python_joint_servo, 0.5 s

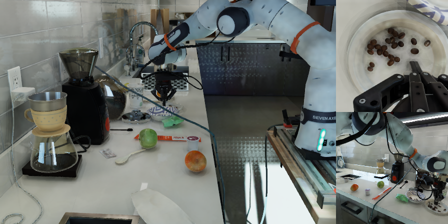R joints -30 58 -15 -69 17 124 23, 573 -477 19, -2 3 -100, 95 32 -1, 0. Camera 437 1143 490, 7 -95 -30, -100 -7 0
arm.servo_j([-0.516, 1.009, -0.266, -1.212, 0.290, 2.159, 0.405])
arm.gripper.move(0.000)

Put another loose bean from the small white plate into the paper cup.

arm.servo_j([-0.507, 0.994, -0.272, -1.239, 0.288, 2.198, 0.406])
arm.gripper.move(0.023)
